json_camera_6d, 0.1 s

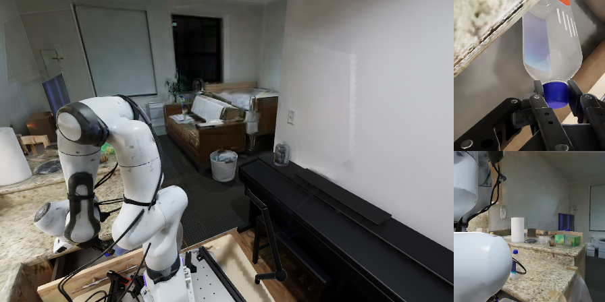R -520 442 921, 27 70 66, 94 -4 -34, 31. Camera 757, 0 -91 -41
{"arm": {"position": [-0.520, 0.442, 0.921], "rotation": [0.206, -0.714, 0.669, 0.941, -0.043, -0.336], "gripper": 0.031}}

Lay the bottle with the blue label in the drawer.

{"arm": {"position": [-0.522, 0.454, 0.942], "rotation": [0.196, -0.777, 0.599, 0.924, -0.058, -0.377], "gripper": 0.000}}
